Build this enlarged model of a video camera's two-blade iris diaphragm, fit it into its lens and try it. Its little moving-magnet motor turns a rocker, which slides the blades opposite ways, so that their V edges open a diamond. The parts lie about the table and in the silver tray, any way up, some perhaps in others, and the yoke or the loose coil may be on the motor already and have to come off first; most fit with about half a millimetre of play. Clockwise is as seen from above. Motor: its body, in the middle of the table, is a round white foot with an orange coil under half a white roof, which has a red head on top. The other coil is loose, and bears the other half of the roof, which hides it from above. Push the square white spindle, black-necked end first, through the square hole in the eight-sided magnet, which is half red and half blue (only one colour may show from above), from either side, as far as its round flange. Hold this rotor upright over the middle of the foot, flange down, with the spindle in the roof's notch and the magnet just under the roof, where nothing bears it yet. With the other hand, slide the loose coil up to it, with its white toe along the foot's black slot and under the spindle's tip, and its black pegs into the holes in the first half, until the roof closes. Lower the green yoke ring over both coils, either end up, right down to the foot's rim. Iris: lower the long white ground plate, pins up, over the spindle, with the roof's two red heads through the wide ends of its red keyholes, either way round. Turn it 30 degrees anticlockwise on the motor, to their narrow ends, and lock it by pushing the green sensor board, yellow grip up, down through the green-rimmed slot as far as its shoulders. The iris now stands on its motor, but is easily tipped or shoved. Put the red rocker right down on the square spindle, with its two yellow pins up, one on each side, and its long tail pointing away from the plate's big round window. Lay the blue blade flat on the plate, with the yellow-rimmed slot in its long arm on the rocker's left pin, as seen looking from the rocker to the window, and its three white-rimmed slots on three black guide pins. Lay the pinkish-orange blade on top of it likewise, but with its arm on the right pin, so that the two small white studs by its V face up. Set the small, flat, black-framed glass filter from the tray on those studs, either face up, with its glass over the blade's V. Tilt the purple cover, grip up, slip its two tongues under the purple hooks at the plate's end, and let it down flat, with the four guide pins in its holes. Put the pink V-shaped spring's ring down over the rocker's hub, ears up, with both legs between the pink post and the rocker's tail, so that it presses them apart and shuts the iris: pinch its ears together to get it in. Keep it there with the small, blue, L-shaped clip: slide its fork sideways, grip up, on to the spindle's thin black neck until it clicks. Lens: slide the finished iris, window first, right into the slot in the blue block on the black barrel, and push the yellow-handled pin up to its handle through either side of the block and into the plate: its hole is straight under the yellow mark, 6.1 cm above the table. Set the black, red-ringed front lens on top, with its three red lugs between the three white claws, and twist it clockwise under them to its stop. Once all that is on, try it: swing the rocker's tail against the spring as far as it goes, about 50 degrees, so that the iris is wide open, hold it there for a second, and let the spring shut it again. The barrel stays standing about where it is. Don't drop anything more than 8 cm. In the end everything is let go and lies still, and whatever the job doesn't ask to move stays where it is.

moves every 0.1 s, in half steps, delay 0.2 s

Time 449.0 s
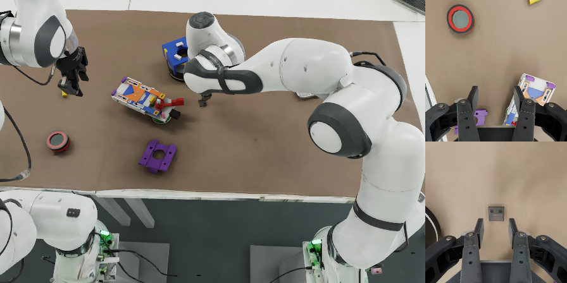C564 R497746414501600502524502403037e574636332 L410705390497600500513500599052e402622271

R595454465 L603522547500488492500
R598456462 L600522547499488493500
R598458459501496501500 L602522548499488493500
R575472465 L579518543499490493500
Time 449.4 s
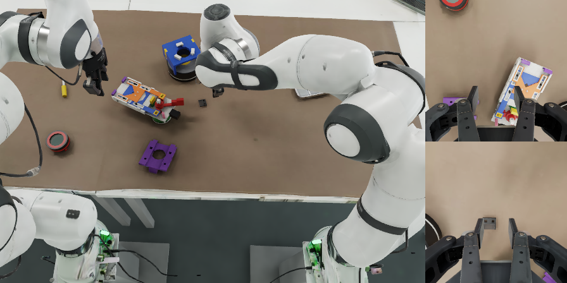C564 R508739413500600501526501403037e580631327 L423708393497600501507499600052e403620276

R575474465 L580520541497490492500
R578474468501496501500 L583520541497488492500
R588472469 L596522543499488490500
R571476475 L581518538497490492500
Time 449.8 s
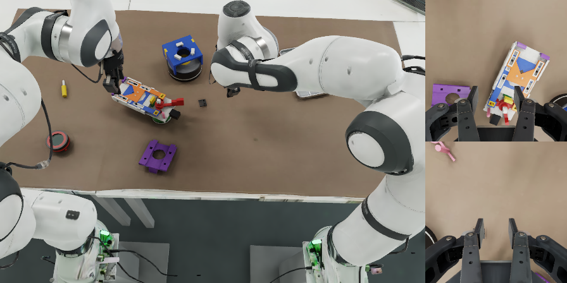C564 R519733409500600501527501404037e587625319 L434710396497600501503499600052e405619282

R576474472503496500500 L583520538497490492500
R579472469 L585522540497490492500
R588468466500496500500 L595522541499488490500
R571476472 L578520536497490492500
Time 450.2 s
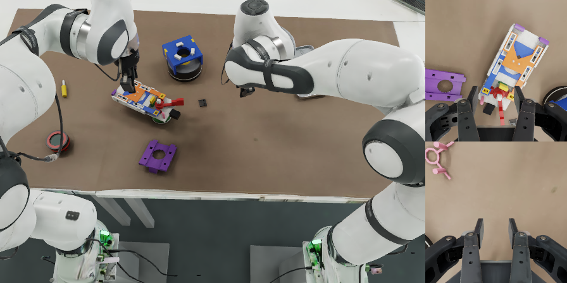C564 R529729406500600501529501404037e592622312 L444712399497600501499499600052e407619288

R574472472 L572520536497492492500
R578472471501496501500 L566518536497492492500
R588470469 L568518537499490493500
R571476475 L556516531499492493500
